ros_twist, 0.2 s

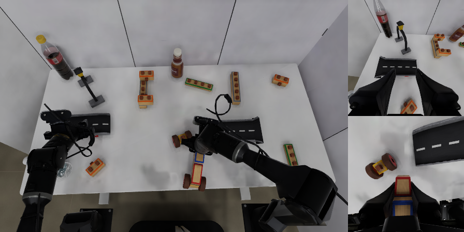R 237 -86 77, 16 3 -99, -19 -98 -6, 31. L 299 332 184, 73 6 -68, 8 -100 0, 47. Camera 2 13 852, 43 -1 -90, -2 -100 0

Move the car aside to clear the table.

right_twist: {linear: {x: 0.009, y: 0.051, z: 0.022}, angular: {x: -0.12, y: -0.13, z: 0.67}}
right_gripper: {position: 0.020}
left_twist: {linear: {x: 0.000, y: 0.000, z: 0.000}, angular: {x: 0.00, y: 0.00, z: 0.00}}
left_gripper: {position: 0.047}
